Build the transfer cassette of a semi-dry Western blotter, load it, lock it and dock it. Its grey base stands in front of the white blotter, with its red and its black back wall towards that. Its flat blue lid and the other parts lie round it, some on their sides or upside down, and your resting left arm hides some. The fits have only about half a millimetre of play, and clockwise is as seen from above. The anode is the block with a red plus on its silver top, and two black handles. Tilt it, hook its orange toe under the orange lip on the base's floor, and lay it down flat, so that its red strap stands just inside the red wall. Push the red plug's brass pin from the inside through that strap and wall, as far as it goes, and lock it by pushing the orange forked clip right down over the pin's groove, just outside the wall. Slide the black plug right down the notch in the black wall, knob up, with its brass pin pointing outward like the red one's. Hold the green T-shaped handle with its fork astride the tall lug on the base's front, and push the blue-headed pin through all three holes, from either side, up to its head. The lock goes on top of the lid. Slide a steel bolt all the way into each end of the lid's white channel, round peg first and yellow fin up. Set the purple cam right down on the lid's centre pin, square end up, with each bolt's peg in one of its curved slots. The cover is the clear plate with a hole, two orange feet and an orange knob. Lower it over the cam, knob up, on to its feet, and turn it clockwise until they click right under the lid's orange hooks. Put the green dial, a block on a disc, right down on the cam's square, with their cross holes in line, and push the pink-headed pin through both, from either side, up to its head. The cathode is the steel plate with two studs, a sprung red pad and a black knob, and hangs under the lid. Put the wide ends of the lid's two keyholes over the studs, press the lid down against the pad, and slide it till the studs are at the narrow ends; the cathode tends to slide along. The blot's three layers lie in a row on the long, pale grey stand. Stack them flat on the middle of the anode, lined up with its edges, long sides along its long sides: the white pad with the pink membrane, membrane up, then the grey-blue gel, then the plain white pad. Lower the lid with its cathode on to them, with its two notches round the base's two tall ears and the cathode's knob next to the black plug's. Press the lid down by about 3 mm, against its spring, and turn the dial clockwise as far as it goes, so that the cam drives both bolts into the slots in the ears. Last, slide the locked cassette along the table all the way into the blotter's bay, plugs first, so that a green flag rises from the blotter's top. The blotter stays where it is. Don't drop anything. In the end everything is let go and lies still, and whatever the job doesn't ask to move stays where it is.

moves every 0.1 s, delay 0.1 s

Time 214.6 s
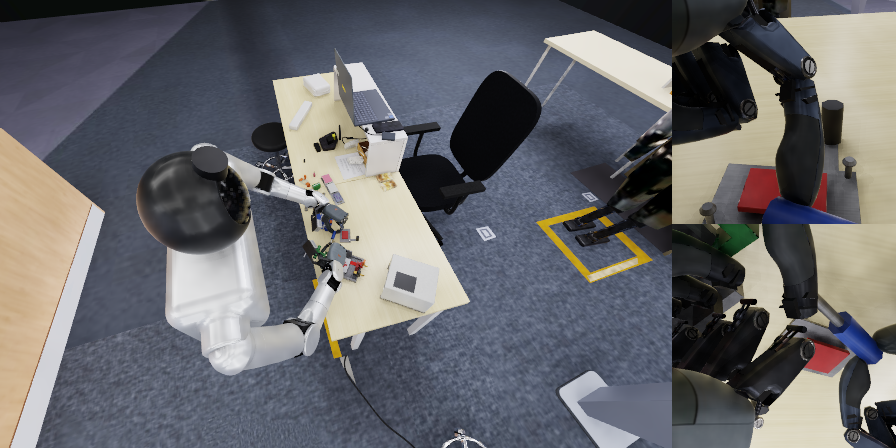C556 R484761383448580530535488593012e472721290 L499762410512586450411532533011e420711443

L504500491
L504500492499500498494e506497500
L504500493e506496501
L502501496500500498494
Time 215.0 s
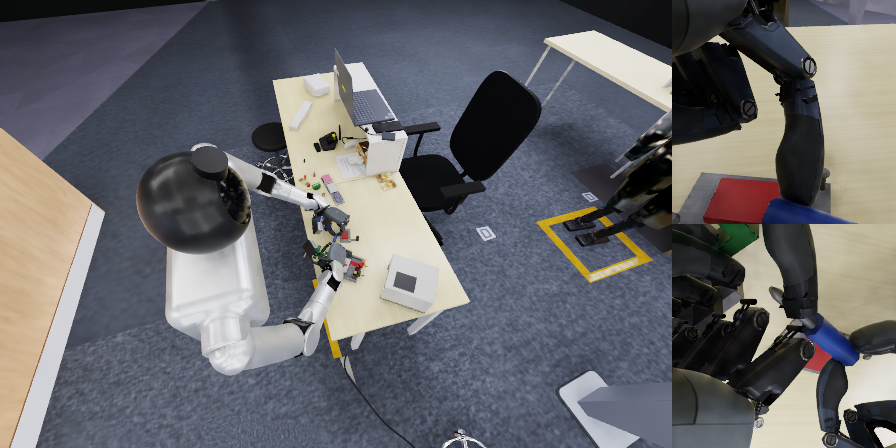C556 R484761383448580530535488593012e472721290 L501763407515585449412535533011e422710442

L503500496
L502500495
L501499495
L500499495
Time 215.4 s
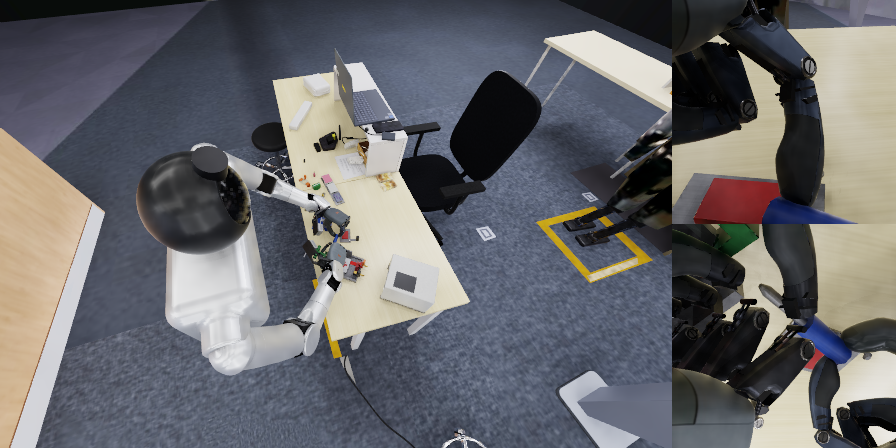C556 R484761383448580530535488593012e472721290 L501763406516584449413536533011e423710441

L500499494
L499500494499500499494
L498500494e502498503
L498501494e502497504
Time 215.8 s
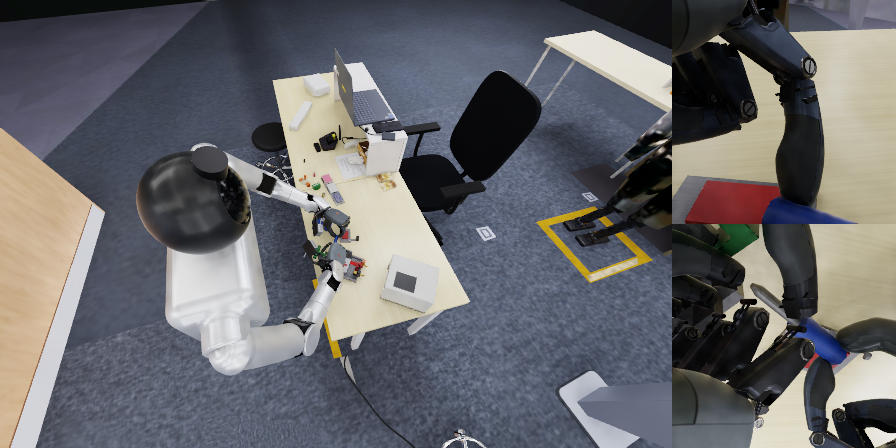C556 R484761383448580530535488593012e472721290 L501763404517584448413537532011e423710441

L499500498
L500499497
L500499497
L499500496499500499494
